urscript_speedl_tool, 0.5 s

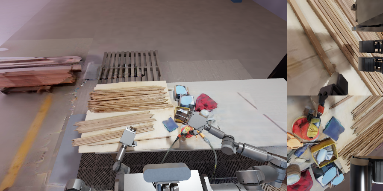R 308 982 603, -14 92 37, 46 39 -80, 124, tips -60 -28 152, -102 -168 146, -78 -189 142, -5 -90 64. L -117 1195 607, -2 97 23, -10 -23 97, 33, tips -58 87 125, -60 124 119, -38 151 127, -11 105 32. Camera 1239, -1 74 67, 100 1 0

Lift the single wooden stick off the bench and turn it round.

speedl(in_tool([0.000, 0.000, 0.000, 0.00, 0.00, 0.00]), a=5) # right
rq_move(0) # right
set_thumb([0.000, 0.000, 0.000]) # right
set_index([0.000, 0.000, 0.000]) # right
set_middle([0.000, 0.000, 0.000]) # right
set_ring([0.000, 0.000, 0.000]) # right
speedl(in_tool([0.009, -0.011, 0.032, -0.01, 0.02, 0.03]), a=5) # left
rq_move(186) # left
set_thumb([0.000, 0.000, 0.000]) # left
set_index([0.000, 0.000, 0.000]) # left
set_middle([0.000, 0.000, 0.000]) # left
set_ring([0.000, 0.000, 0.000]) # left
